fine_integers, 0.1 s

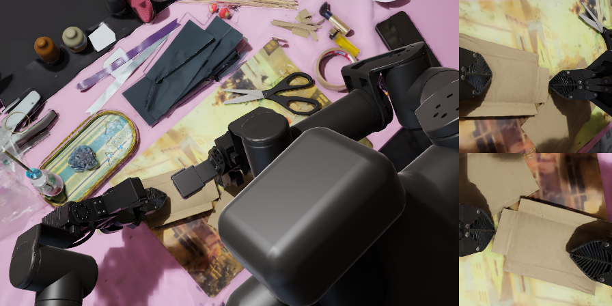R 249 -25 21, 1 17 -98, 99 -12 -1, 0. L 291 103 23, -15 -61 -78, -97 26 -1, 0. Camera 90 79 1204, 15 -12 -98, -63 -78 0
24870,-2533,2080,-22533,-20002,-1883,0,29148,10339,2329,15563,-20271,5562,0

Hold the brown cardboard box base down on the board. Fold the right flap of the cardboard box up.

25028,-1553,2983,-22345,-20023,-2113,0,28950,10733,1753,15720,-20238,5416,0
